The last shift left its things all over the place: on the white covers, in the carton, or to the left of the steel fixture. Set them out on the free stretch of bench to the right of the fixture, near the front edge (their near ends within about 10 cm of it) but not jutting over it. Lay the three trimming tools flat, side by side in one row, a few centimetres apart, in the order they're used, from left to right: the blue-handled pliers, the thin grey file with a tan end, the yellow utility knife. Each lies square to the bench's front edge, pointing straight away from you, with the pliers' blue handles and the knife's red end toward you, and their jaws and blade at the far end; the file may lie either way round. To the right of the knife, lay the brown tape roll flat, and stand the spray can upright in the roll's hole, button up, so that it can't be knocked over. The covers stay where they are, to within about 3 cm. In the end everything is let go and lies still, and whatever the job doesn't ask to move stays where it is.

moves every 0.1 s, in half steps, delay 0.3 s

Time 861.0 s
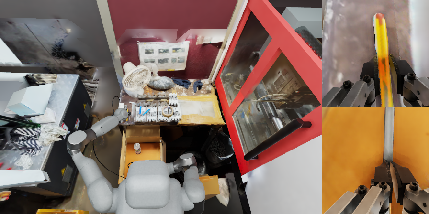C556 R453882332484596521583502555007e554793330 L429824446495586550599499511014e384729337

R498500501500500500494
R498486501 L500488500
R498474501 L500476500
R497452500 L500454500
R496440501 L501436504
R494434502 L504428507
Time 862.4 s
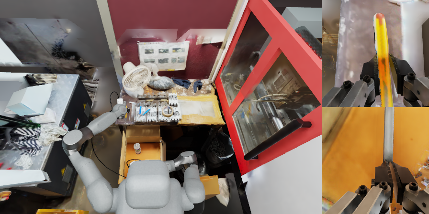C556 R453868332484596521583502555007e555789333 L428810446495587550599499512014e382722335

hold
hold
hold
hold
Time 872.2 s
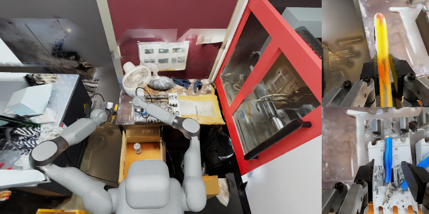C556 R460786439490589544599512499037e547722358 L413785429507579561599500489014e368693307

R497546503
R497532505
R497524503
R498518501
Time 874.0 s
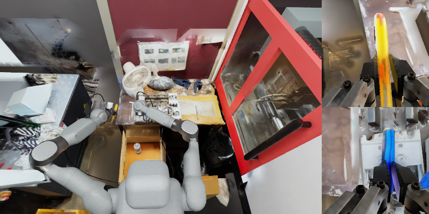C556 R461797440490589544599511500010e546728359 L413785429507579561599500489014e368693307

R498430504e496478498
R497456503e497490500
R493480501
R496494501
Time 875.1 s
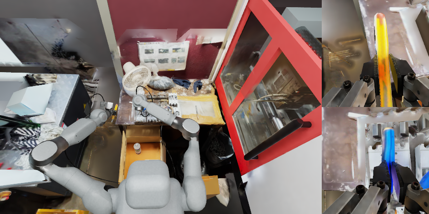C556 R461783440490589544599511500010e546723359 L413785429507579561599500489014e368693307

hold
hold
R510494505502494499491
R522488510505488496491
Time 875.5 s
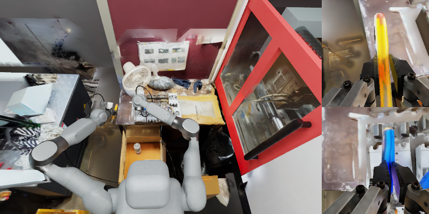C556 R461783440490589544599512500010e547723359 L413785429507579561599500489014e368693307

R531488521509476495491
R532496525512468492491
R535504528513462491491 Le510482502
R532506528516458491491 Le513478502
R534508524516460491491e544402478
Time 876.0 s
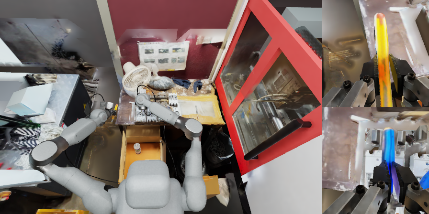C556 R465780444485587547598508516010e553720358 L413785429507579561599500489014e368693307

R539506524515462487491e529394475
R546504526517462486491
R549508526516460488491
R551510519515458490491 Le513482502
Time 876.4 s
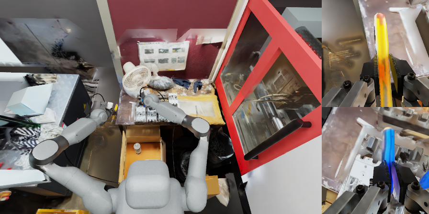C556 R468781449474582550589500546010e562712355 L413785429507579561599500489014e370691307

R550508515516454488491e528462481 Le513480502
R560500509517454483491e523448475
R578496504519456476491
R587488493519458473491
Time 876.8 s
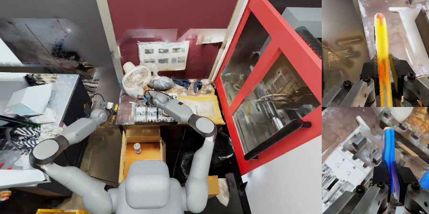C556 R476781453463578550569487571010e568703351 L413785429507579561599500489014e370690308

R591488482518460469491
R594486474517462464491 Le510484502
R594486471514462461491e523444459 Le513482502
R594488474514462461491e520452462
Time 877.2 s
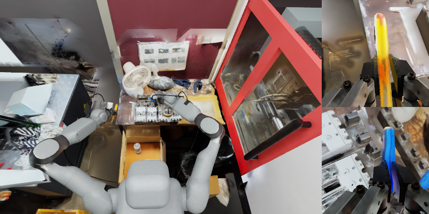C556 R492779453462578550539465585010e573694345 L412785429507579560599500489014e371689308

R594490480513460463491
R592496481511460464491 L504482502500502500490
R590498485512460465491 L511466504500506500490
R590502485512458468491 L537462513501522502490
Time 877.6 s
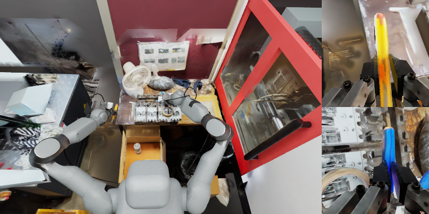C556 R509776448470582549502450586010e578685338 L413785429507579561599500489014e372687308

R592506484512458468491e537496473 L561468519501536502490
R593508485512458468491e539500474 L582484521500546503490
R589510484511458470491 L592498524500552503490e546484550
R591514482509458468491 L599506520497556503490e555486561
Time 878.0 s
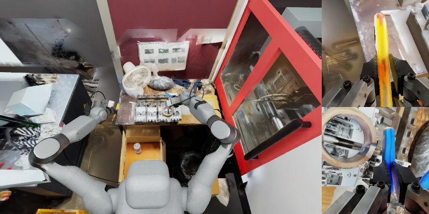C556 R527775446475584549463445575010e582680333 L420779430516580558596500474014e375685310

R593516483508458467491 L594508519497556505490
R591522482505458466491 L594510519497554505490
R588524482504460465491 L598508518497554505490
R583528483504460465491e528514486 L595510515497556505490
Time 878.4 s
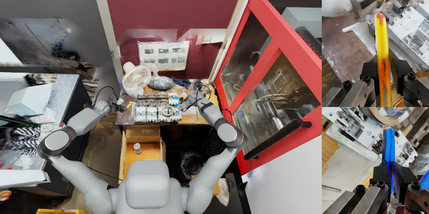C556 R544777443480585548430453553010e588680328 L440780433535581546578501438014e384684319

R578532483504460465491e529516488 L594512514497556505490
R565542483501458467491 L590514512497556505490
R555548481498456467491 L591514511498556507490
R555558484497458469491 L584526509498554507490
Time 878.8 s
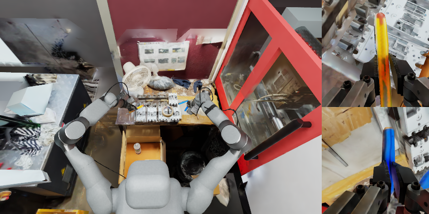C556 R562781441488587547408473527010e592681326 L460783434548584526547501412014e398687334

R552562487495458467491 L583536507498552507490e586584566
R543580489494460468491e478512530 L551550506500532506490e549576545
R536594490494460468491e465512539 L532550509502512499490
R524592495494474478491 L505542503
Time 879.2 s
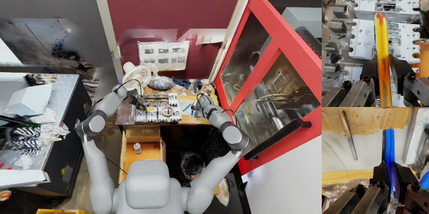C556 R571791438495590544400497495010e592684328 L477788434549587504508500400014e413696346

R514580501495490491491 L503530500
R505556515 L504514499
R500540521e462514533 L503502500
R495528528e458510534 Le493510501
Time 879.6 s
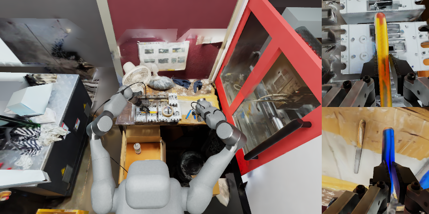C556 R575807438500591541404511475010e587687334 L481797435550587502504500400014e418705351

R502528527 Le493512501
R505532524 L506496498
R500536521 L503498497
R497534518e473520524
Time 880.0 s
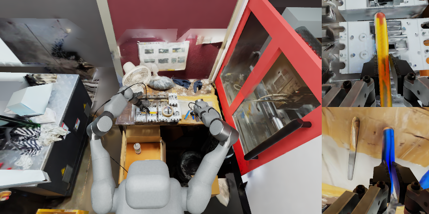C556 R574813443500592540404511475010e582691340 L481797435549587502503500400014e418707351

R498538507e471518522
R505530496
R506522489
R507518486
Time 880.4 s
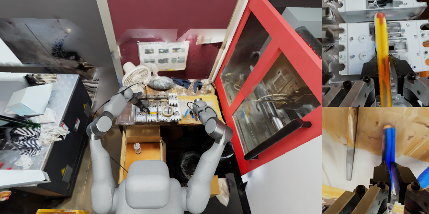C556 R573817449500591542404511475010e578695344 L481797435549587502503500400014e417707351

R507518486
R507518486
R507518486
R507518486
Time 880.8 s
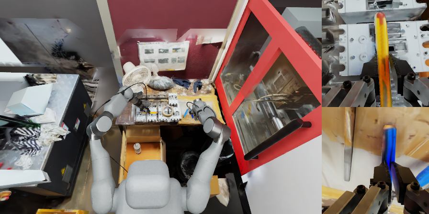C556 R573818449500591542404511475009e577696345 L481797435549587502503500400014e417707351

R507518486
R507516486496500498529 L500500500500500500524
R507516486496500498529 L500500500500500500524
R505496485499500498525 L496482501500500500521
R502468490500500500508 L490464501500500500506
R498436489501504502500e492450478 L476434500500498497500
R495416485500506503500e488436471 L466416498500498494500e458470479
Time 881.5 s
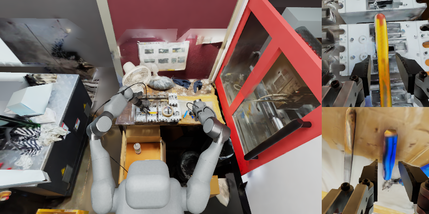C556 R573820446500592540404511475036e576694344 L481796434549587501503500400036e416706350

R464414483498522510500 L435414480504492480500e397470452
R439418484496538520500 L415420463507486468500
R420434484494540524500 L392436443505482464500
R420444490493540522500 L400444433507484462500
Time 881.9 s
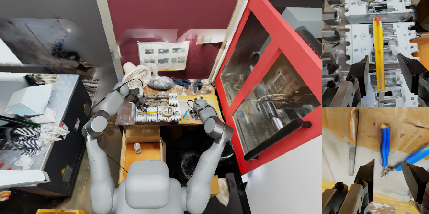C556 R571806444500592540402507484037e575686341 L474782433554584503505501400037e406702344

R423454487490540522500e465474496 L399452426508482461500
R423454490491540523500 L398456425511478461500e363552357
R428450493490540525500 L398458419511476461500e378568344
R427452495487540525500 L402456418511476461500
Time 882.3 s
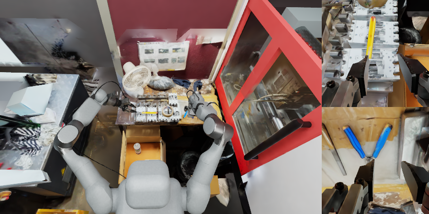C556 R555796440495594534402490515037e571679338 L451770422573567516519503402037e377703323

R422454496485540526500e507510505 L402460418513476463500
R419456496484540527500e522520507 L401458419515474463500
R415464494479540531500 L402462418515472463500
R417470496478538530500 L405464418515472463500
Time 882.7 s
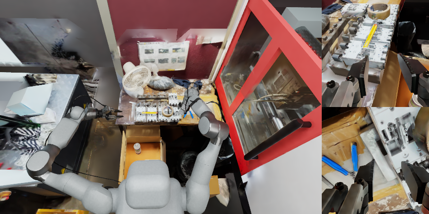C556 R540787437488596527414476545037e566678338 L429762407583543535537504407037e357715292

R421474500477538528500 L420468429514476467500
R419478499475538529500e508542525 L431472438512478474500
R420484503474538528500e511550528 L454478456508484482500
R416486501472538532500 L465482469507488486500e512514447
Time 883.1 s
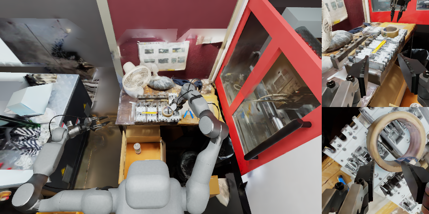C556 R523782435473595516437470572037e568683341 L409756391582518555555501417037e352730263

R419490504471536531500 L485488486505496493500e504496478
R423494503470534529500 L495502494
R423500506468532528500
R427504508470530526500
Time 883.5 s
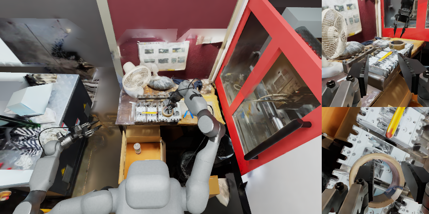C556 R506779434456590506466477591037e567692347 L401752384578507562562500422037e354736249

R436512508474526522500
R444518506477522520500e493558519
R459524504485514513500e497550515
R470526502491506508500
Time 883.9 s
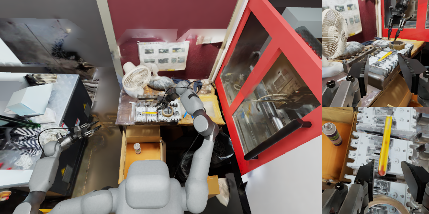C556 R491780435441581499490493599037e564701352 L402752384578507562562500422037e354736249

R488514505
R494502502
R498496501
R500496503
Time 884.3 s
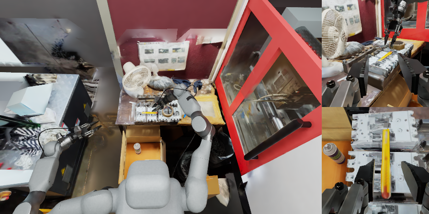C556 R485785435436577497496501600037e563708354 L402752384578507562562500421037e354736249

R501496502
R500496503
hold
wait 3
R494512500500502500500
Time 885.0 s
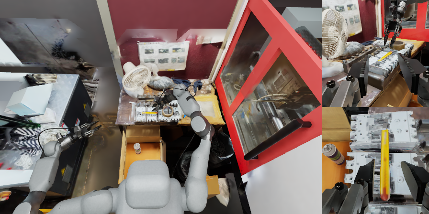C556 R485785435436577497496501600037e562709354 L402752384578507562562500422037e354736249

R490526498
R485540495
R482548494498502501500
R483546496
R485542495
R489530496
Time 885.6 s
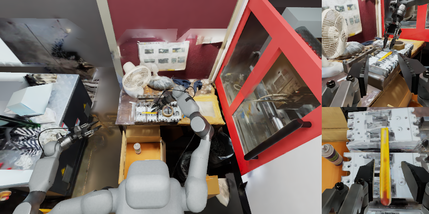C556 R483791436436577498498501600037e562711355 L402752384578507562562500422037e354736249

R492522499e503522503
R498512501e507518502
R498506501
R504504505500500500463
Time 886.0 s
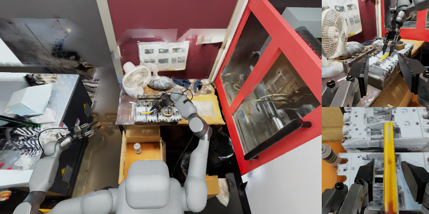C556 R480797434436577498497501600037e561714356 L402752384578507562562500422037e354736249

R504504502502500499463
R503502500502500499473
R502502499500500500486
R504502502500500500486
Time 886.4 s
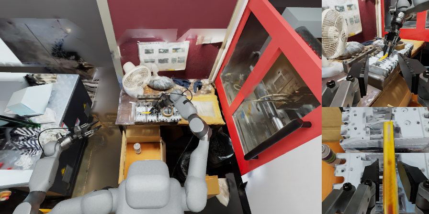C556 R480798435435576498498501600015e561716356 L402752384578507562562500422037e354736249

R504502502500500500486
R501488502
R500476500
R501454502
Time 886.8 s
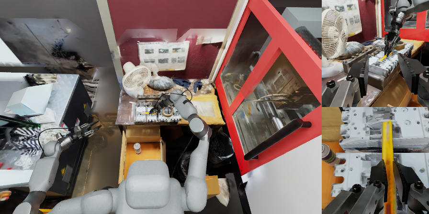C556 R480798435435576498498501600015e561716356 L402752384578507562562500422037e354736249

R500438500
R497432500
R497434500e510480494
R497460500e510492496
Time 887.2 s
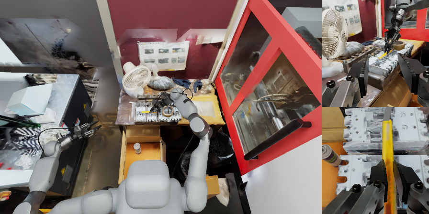C556 R480791435436577498498501600015e562713355 L402752384578507562562500422037e354736249

R496482501
R497496500
hold
hold
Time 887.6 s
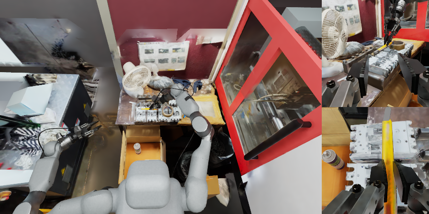C556 R480783435436577498498501600015e563710354 L402752384578507562562500422037e354736249

R506484500500504500490
R513470502
R540462510500514500490
R564466516498526501490
R598482521498536501490
R612500519498540501490
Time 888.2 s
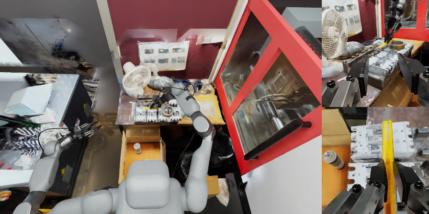C556 R483779436436577501502501600015e568707352 L402752384578507562562500422037e354736249

R621514517497544500490e606506445
R622516516497546500490e599514443
R615516514500544503490
R615522511500544503490
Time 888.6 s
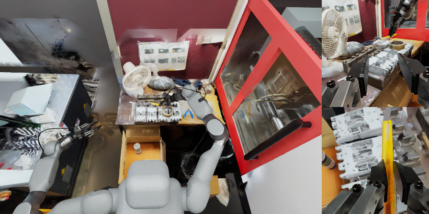C556 R507778442439577519532502595015e585705344 L402752384578507562562500422037e354736249

R615528511498544501490
R615532511498544501490
R614536510500542500490
R616544508500542500490
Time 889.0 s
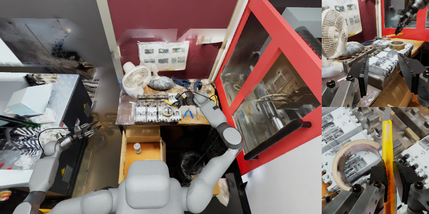C556 R532782446448576539562503578015e601708333 L402752384578507562562500422037e354736249

R613550508498544501490
R613552508498544501490
R613554505500542500490e523514472
R615556504499542498490e517512477
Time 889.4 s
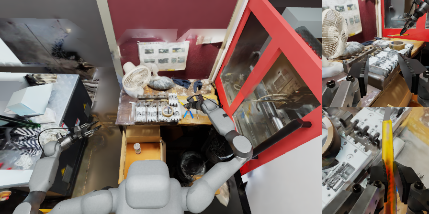C556 R557790450463576553584502554015e611713324 L402752384578507562562500422037e354736249

R616564503497544497490
R613566502500544497490
R596574501500538497490
R581576501500530500490
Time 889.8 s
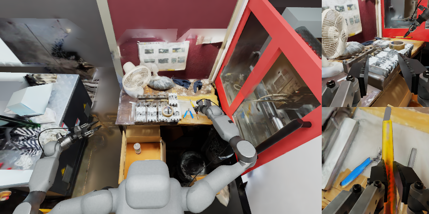C556 R580801451482576562597502526015e615717319 L402752384578507562562500422037e354736249

R547568499500518500490
R524558500499508498490
R503540500
R501528502
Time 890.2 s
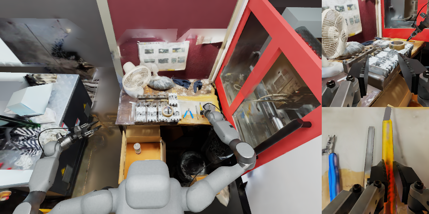C556 R597815451496576565600501504015e616722319 L402752384578507562562500422037e354736249

R500514500
R498506501
hold
hold
